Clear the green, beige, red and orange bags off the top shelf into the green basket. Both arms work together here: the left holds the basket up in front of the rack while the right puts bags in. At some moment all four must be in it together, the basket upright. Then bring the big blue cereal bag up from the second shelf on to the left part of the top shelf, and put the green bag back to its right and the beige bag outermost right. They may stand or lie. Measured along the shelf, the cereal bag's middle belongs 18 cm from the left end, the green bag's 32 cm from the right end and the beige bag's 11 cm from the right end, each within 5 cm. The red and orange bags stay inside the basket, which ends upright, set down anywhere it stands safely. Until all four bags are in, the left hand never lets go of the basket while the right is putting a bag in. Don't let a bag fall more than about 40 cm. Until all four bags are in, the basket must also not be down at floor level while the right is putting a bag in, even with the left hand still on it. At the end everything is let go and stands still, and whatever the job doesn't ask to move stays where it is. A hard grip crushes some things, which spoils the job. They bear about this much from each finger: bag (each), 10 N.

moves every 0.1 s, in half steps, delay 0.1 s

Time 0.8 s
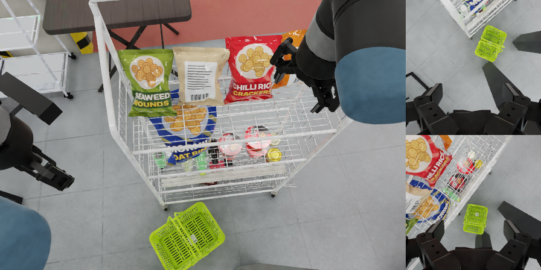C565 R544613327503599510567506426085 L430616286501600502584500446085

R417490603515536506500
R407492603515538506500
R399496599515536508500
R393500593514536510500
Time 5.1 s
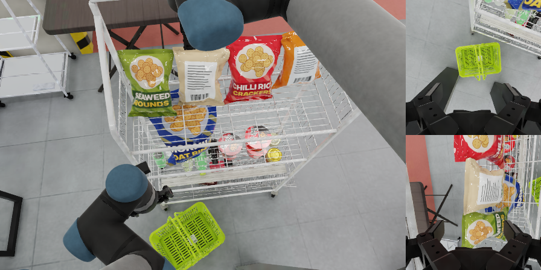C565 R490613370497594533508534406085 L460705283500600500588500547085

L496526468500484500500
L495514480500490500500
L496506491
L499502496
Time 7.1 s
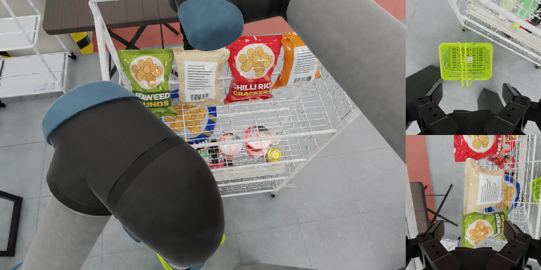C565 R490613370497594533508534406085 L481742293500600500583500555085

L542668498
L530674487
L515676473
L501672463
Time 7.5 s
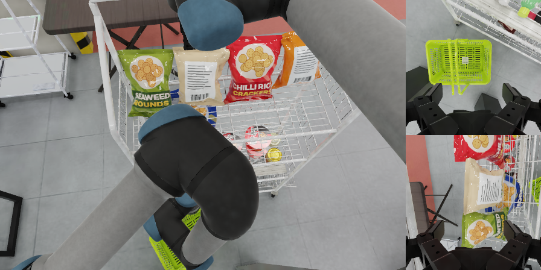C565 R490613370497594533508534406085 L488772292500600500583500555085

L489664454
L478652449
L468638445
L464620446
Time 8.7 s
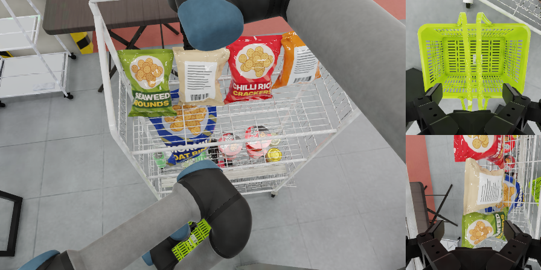C565 R490613370497594533508534406085 L477822273500600500583500555085

hold
L504534501
L506598499
L502622499
L499578498
L497522497
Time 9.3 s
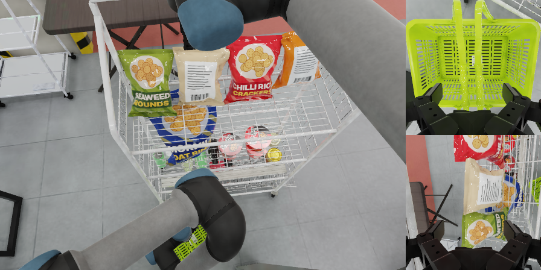C565 R490613370497594533508534406085 L478837273500600500583499555085

hold
hold
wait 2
L500500500500500500460
L500500500500500500460
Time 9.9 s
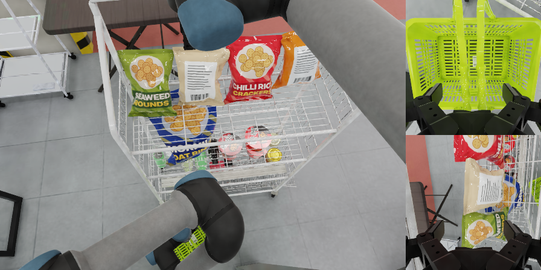C565 R490613370497594533508534406085 L478839273500600500583500555084

L502500500500500500460
L500500500500500500460
L500500500500500500460
L501500502500500500460
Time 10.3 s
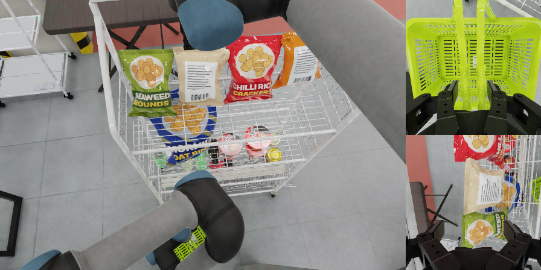C565 R490613370497594533508534406085 L478839273500600500583500555035

L500500502500500500472
L500500500500500500487
L502500500500500500488
L500500500500500500489
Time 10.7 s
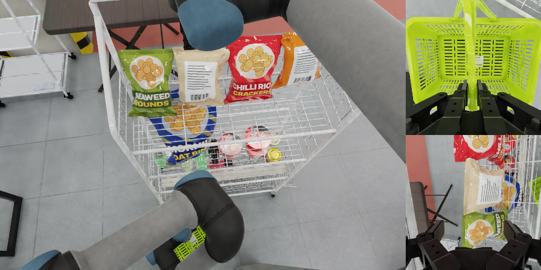C565 R490613370497594533508534406085 L478839273500600500583500555012

L500500500500500500489
hold
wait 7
L500490500
L500482502
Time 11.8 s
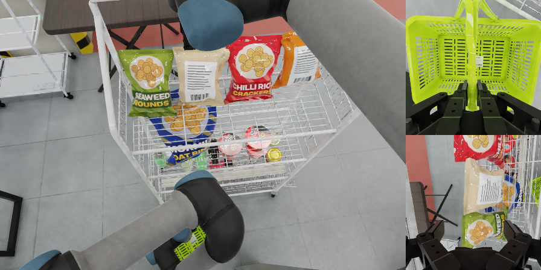C565 R490613370497594533508534406085 L478839273500600500583500555011

L501472502
L505468503500502500490
L505464503
L505464505
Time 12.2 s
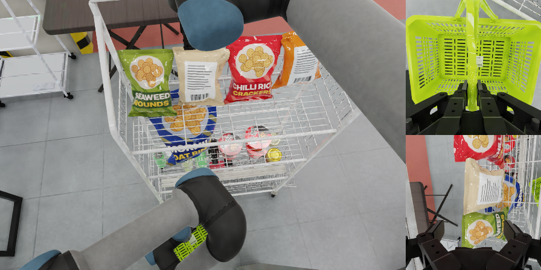C565 R490613370497594533508534406085 L478834273500600500584500555011

L505474505
L505474505500502498490
L505470505
L503464505
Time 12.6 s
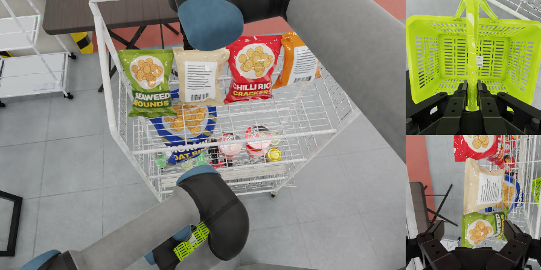C565 R490613370497594533508534406085 L478829273500600500584500554011

L505464505500502500490
L505464503
L505464505
L503464505
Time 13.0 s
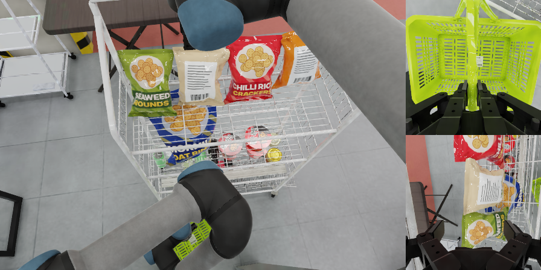C565 R490613370497594533508534406085 L478823273499600499585501553011

L503476505
L503476503502502499490
L503474503
L503464505500504498490
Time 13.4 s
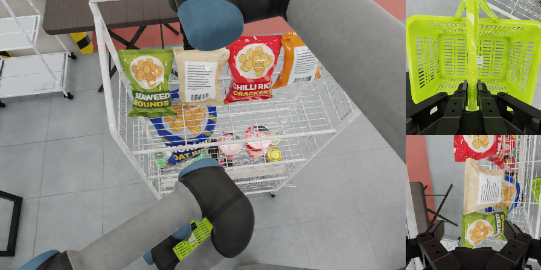C565 R490613370497594533508534406085 L478819273499600500585501553011

L503464505
L503464505
L501464504502502500490
L503464505
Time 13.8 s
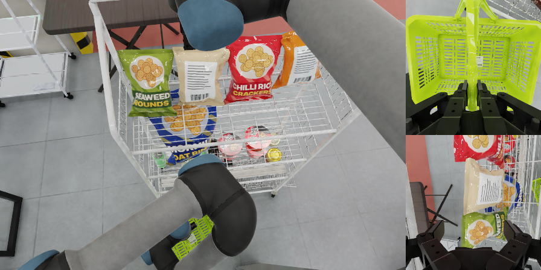C565 R490613370497594533508534406085 L478813273500600500586500551011

L501468504
L501470502500502498490
L501468504
L501464504500504498490
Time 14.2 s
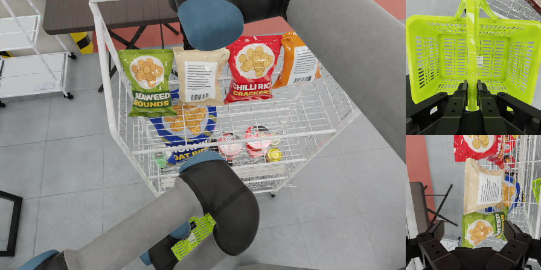C565 R490613370497594533508534406085 L478807273499600500587501550011

L501464504
L500464502
L499464504500502498490
L499464504
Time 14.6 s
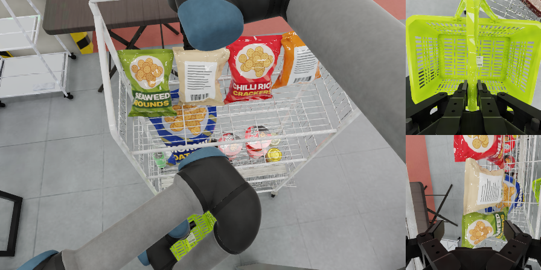C565 R490613370497594533508534406085 L477801274500600500587500549011

L499470504
L499470504500502500490
L497468503
L497464503500504500490
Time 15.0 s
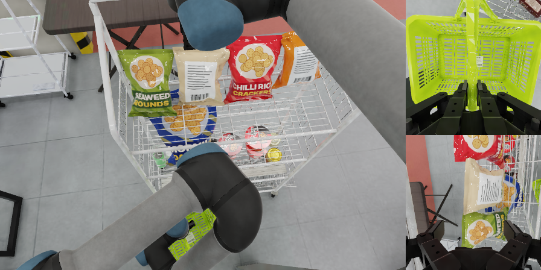C565 R490613370497594533508534406085 L477796274500600500588500547011

L497464503
L497464503500504498490
L497464503
L495464503
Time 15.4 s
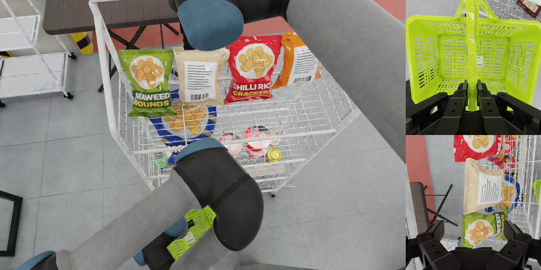C565 R490613370497594533508534406085 L476790274500600500589501545011

L497470503500502500490
L498470501
L498468501500504498490
L497464503
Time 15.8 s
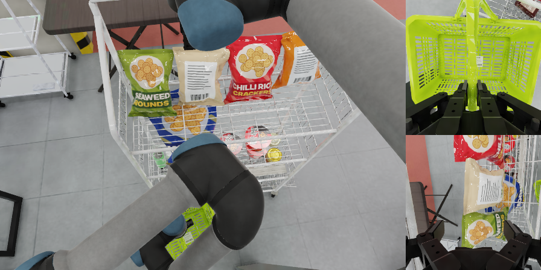C565 R490613370497594533508534406085 L475784274499600500590501544011

L497464503500504498490
L497464503
L495464503500504500490
L495466503
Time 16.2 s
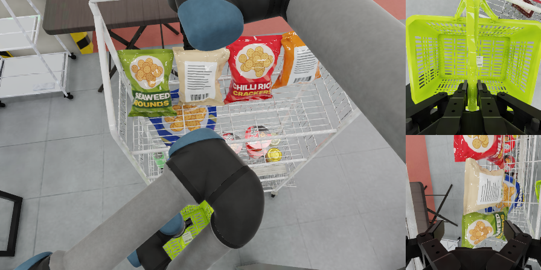C565 R490613370497594533508534406085 L474779274500600500591500542011

L498470501
L498470501502502499490
L495468503
L495464503500504500490
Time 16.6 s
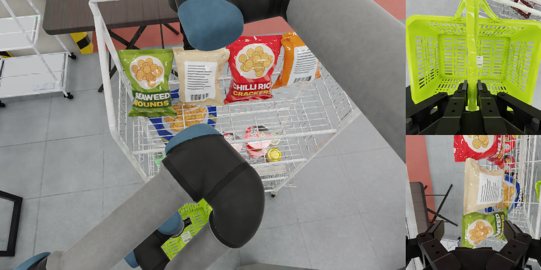C565 R490613370497594533508534406085 L473773274500600500591500541011

L497464503
L498464501
L496466501500502498490
L496466501
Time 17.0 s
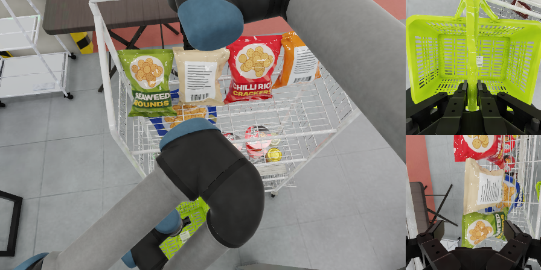C565 R490613370497594533508534406085 L472767274500600500592501539011

L497470503500504498490
L497468503
L498468501
L498464501
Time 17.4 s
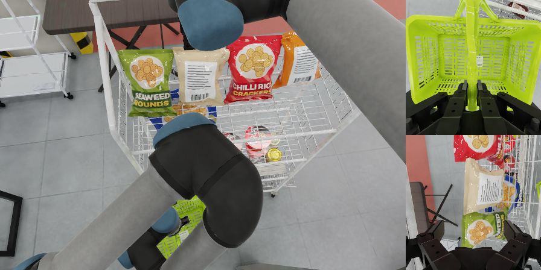C565 R490613370497594533508534406085 L472762274500600500593500538011

L498466501500502500490
L498464501
L498466501
L498464501
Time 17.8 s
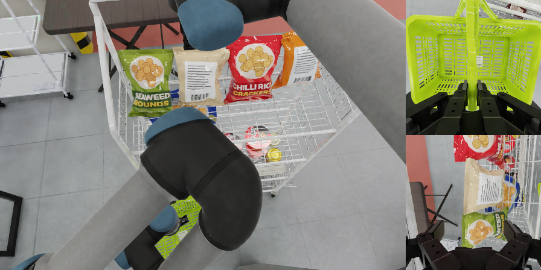C565 R490613370497594533508534406085 L471756274500600499593500537011

L498470501502502500490
L498470501
L500468502
L500464502
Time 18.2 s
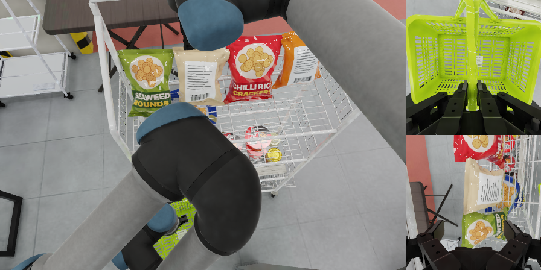C565 R490613370497594533508534406085 L471750274499600500593501536011

L500464502
L500466502
L500466502
L500464502
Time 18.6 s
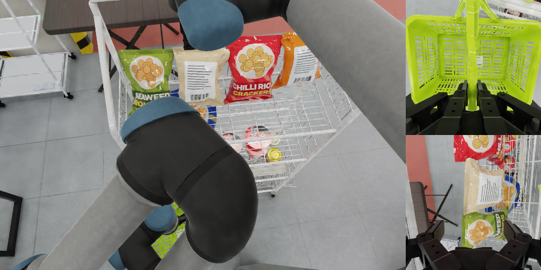C565 R490613370497594533508534406085 L471745274499600500593501536011

L498470501
L500470500
L500470500
L500464502
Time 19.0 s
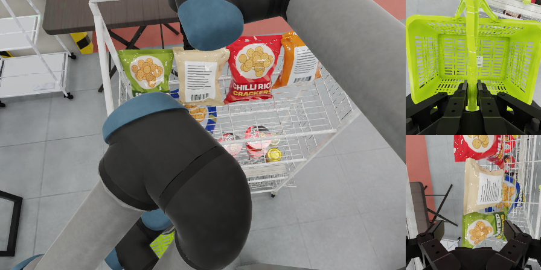C565 R490613370497594533508534406085 L470739274499600500593501536011

L500464502
L500464502
L500466500
L500466500
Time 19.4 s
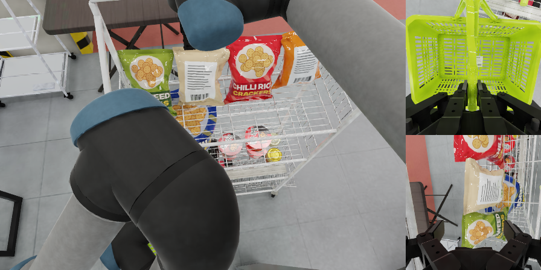C565 R490613370497594533508534406085 L470733274499600500593501536011

L500470500
L501468502
L502468500
L504466501
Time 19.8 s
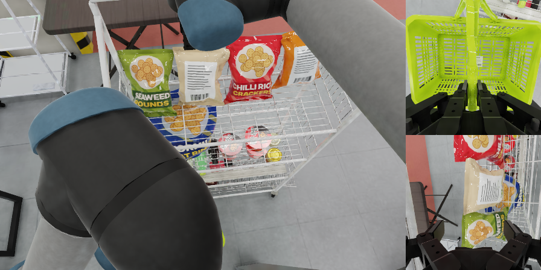C565 R490613370497594533508534406085 L470728274499600500593501536011

L502466500
L504466501500498498490
L502464500
L504466499
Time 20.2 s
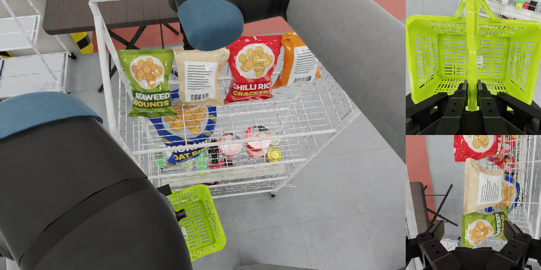C565 R490613370497594533508534406085 L471722274500600500593500536011

L502470500500498500490
L504472499500496500490
L506470499
L508466500500494498490
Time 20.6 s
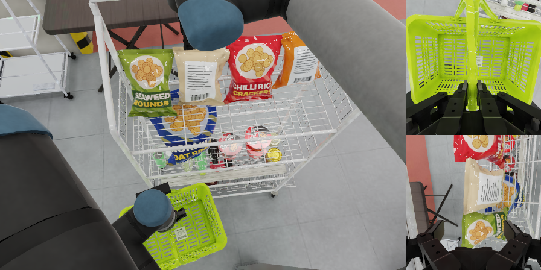C565 R490613370497594533508534406085 L471717274499600500593501538011

L508466500
L508466500500494498490
L508466500500496500490
L508466500500494500490
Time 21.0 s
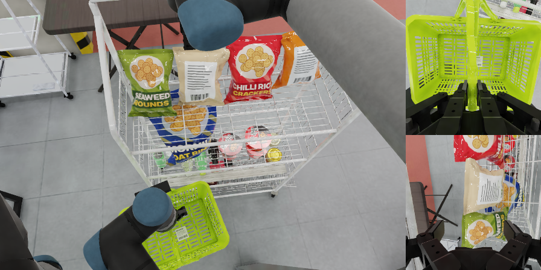C565 R490613370497594533508534406085 L472711274500600500591501540011

L508472502
L510472502502494499490
L512470501502494499490
L515466499500492498490
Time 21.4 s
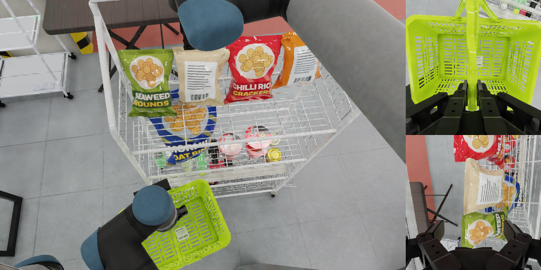C565 R490613370497594533508534406085 L473706273499600500590501543011

L514466501500492498490
L514466501500492498490
L514466501500492498490
L512466501500494498490
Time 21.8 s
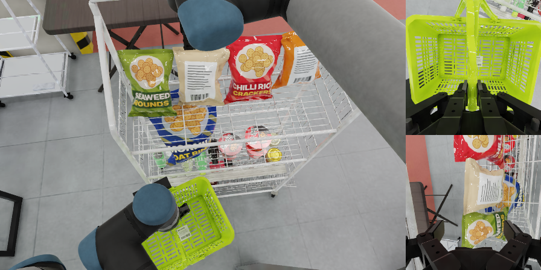C565 R490613370497594533508534406085 L475700273500600500588501548011

L512470501500494498490
L512470501502494500490
L515470499502492500490
L515466499500492498490
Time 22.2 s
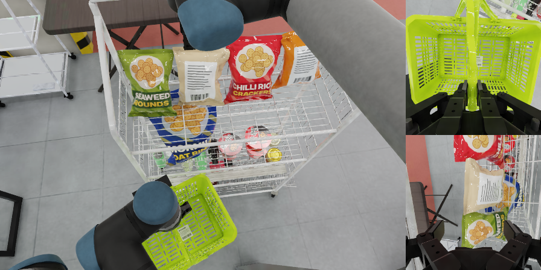C565 R490613370497594533508534406085 L476695273499600500586501551011

L515466499500492498490
L514466501500492498490
L514466501502492500490
L514466501500492498490
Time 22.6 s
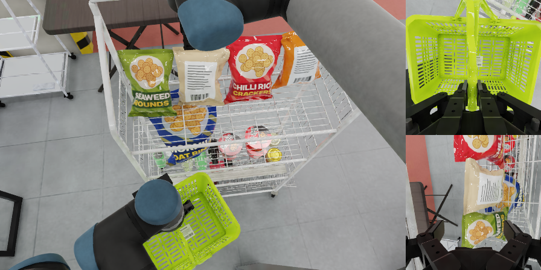C565 R490613370497594533508534406085 L478689272499600500583501556011

L512470501500494498490
L512470501500494498490
L513468499500492498490
L515464499500492498490
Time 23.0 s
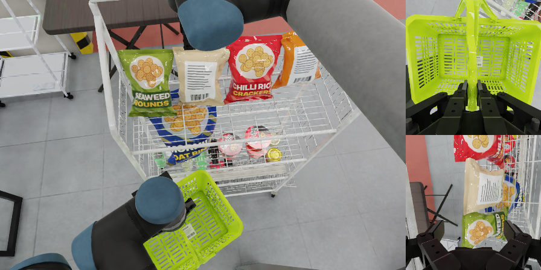C565 R490613370497594533508534406085 L480684272499600500581501559011

L515464499500492498490
L516466502502492500490
L514466501502492500490
L514466501500492498490
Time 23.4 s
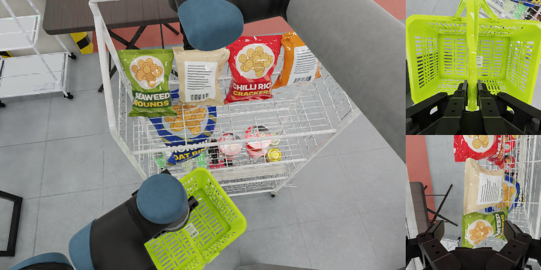C565 R490613370497594533508534406085 L482678271499600500577501564011

L510476500
L512476501500494498490
L510472500
L515464499502492500490
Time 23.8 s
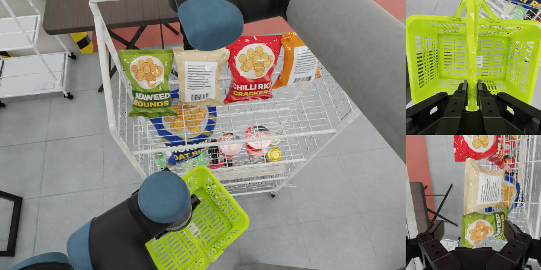C565 R490613370497594533508534406085 L483674271499600500575501566011

L515464499500492498490
L512474501500492498490
L510476500
L508476500500496498490
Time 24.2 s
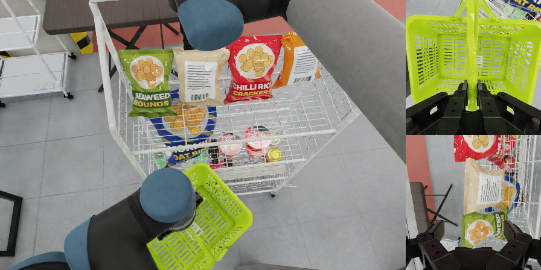C565 R490613370497594533508534406085 L485669271499600500572501569011

L508480502
L506490501
L503496503
L503496503
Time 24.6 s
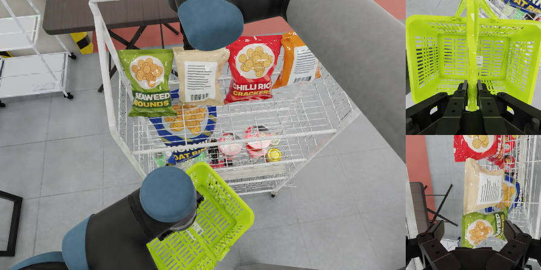C565 R490613370497594533508534406085 L486667271500600500571500570011

L503496503
L504496501
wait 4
R503522511
R512576536
R526642560
R539684567
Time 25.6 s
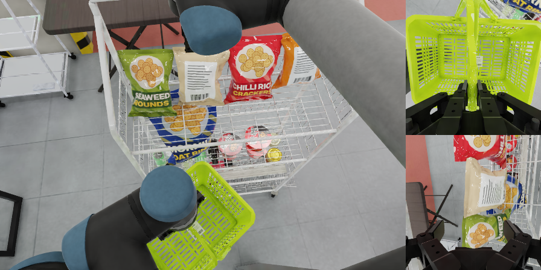C565 R491621374497594534509534406085 L486666271500600500571500570011

R542678554
R534630531
R519564513
R510520502
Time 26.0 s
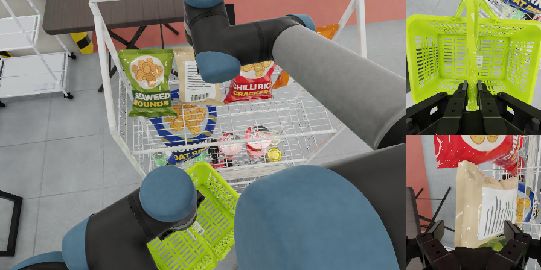C565 R497648383497594534509534406085 L486666271500600500571500570011

R504504499
R504504501
R504502501
R504502501
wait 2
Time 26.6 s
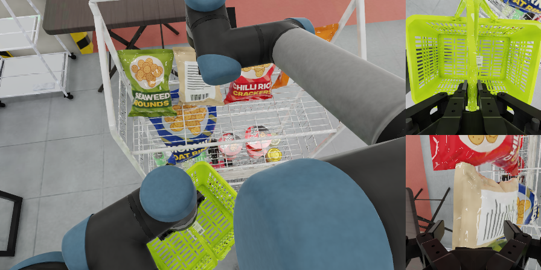C565 R497650383497594534508534406085 L486666271500600500571500570011

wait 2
R501510502
R501520504498500500500
R501530502496500499500
R500532500494500499500
R502532499
R503520488492500500500
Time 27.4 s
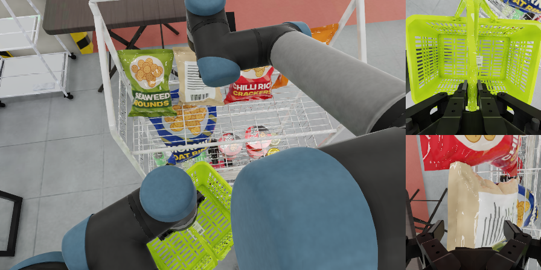C565 R498655383498595531509531405085 L486666271500600500571500570011

R502506476488500499500
R501496469486500499500
R500494482492500500500
R500490484494500501500
